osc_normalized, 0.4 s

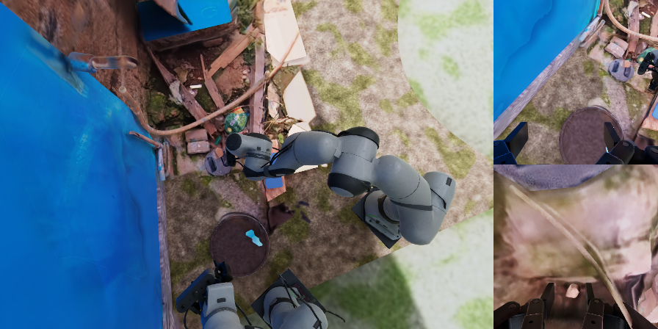R 558 -62 9, -17 -20 -97, 81 -58 -2, 41. L 343 363 502, 47 -2 -88, 2 -100 3, 88. Camera 415 130 1429, 10 -9 -99, -67 -74 0

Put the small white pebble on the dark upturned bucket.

[0.000, -0.001, -0.001, 0.000, 0.000, 0.000, 0.10, 0.000, 0.000, 0.000, 0.000, 0.000, 0.000, -1.00]
